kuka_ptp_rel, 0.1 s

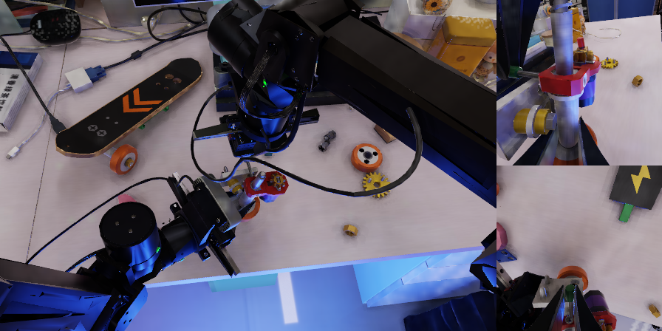R joints 35 124 121 -75 -7 26, 362 -12 135, 8 20 -98, 20 -96 -18, 8. L joints -34 109 30 68 24 18, 316 -2 75, 50 -85 -19, -86 -47 -19, 18. Camera 77 17 605, 49 -5 -87, -11 -99 0

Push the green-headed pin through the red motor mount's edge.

R: PTP_REL {A1 0.06, A2 0.04, A3 0.18, A4 -0.15, A5 0.01, A6 0.04}
R: GRIP(0.0)
L: PTP_REL {A1 -0.11, A2 -0.02, A3 -0.01, A4 -0.03, A5 -0.02, A6 0.03}
L: GRIP(0.0)
